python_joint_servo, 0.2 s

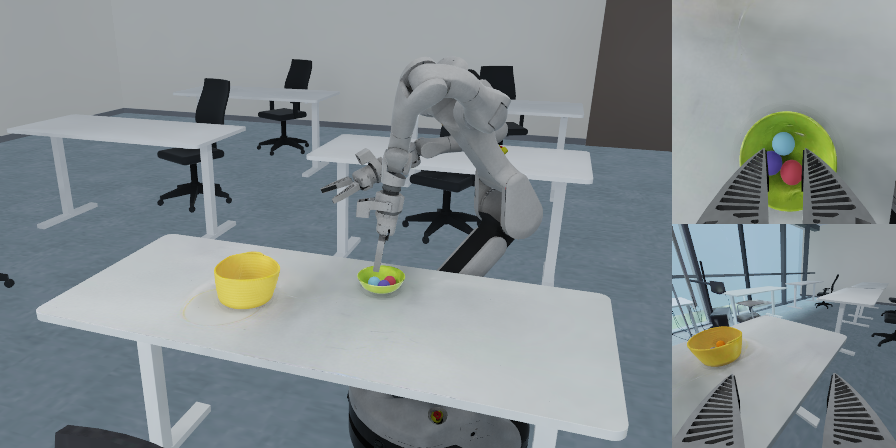R joints -128 4 7 -163 4 -17 6, 339 -261 217, 93 -1 -37, -2 -100 -1, 119. L joints -73 25 148 -142 -152 1 43, 302 97 87, 14 -2 -99, -48 -88 -5, 46. Camera 1019 1689 859, -32 -88 -34, -94 34 0
right.servo_j([-2.226, 0.078, 0.126, -2.839, 0.078, -0.290, 0.098])
right.gripper.move(0.119)
left.servo_j([-1.273, 0.430, 2.588, -2.478, -2.649, 0.017, 0.749])
left.gripper.move(0.046)

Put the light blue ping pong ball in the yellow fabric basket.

left.servo_j([-1.236, 0.414, 2.604, -2.450, -2.623, 0.001, 0.739])
